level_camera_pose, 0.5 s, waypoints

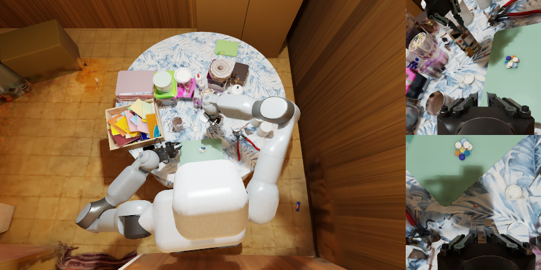R 48 1224 484, 7 100 6, -80 2 60, 15. L -145 1202 345, 45 73 50, 27 42 -86, 18. Camera 1360, -1 95 32, 100 1 0
R512806371507600506420502560015 L464801336545573550527542414018

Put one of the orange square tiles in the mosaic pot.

R509815364511599506449500586015 L464801336545573550528542414018
